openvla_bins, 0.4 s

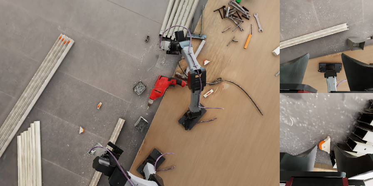R 247 -328 1456, -34 -12 93, 5 -99 -11, 47. L -168 342 1122, -36 -27 89, 65 -76 3, 87. Camera 1449, 0 -4 -100

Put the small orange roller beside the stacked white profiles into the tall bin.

129 128 127 128 128 128 139 128 128 128 128 128 128 255
